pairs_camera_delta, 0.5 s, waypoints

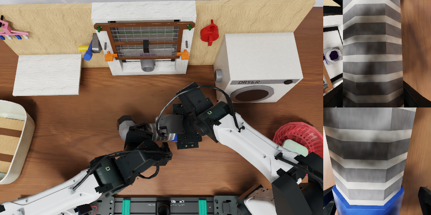R 49 66 855, -37 20 91, -10 -98 17, 86. L -54 77 819, 19 -46 87, -19 85 49, 52. Camera 914, 0 -33 -94

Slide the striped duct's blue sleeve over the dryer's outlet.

R: position x=+6 y=+11 z=+6 rotation rx=-2.0 ry=+1.3 rz=+0.6 grip=+1 | L: position x=+0 y=+0 z=+0 rotation rx=+0.0 ry=+0.0 rz=+0.1 grip=-41
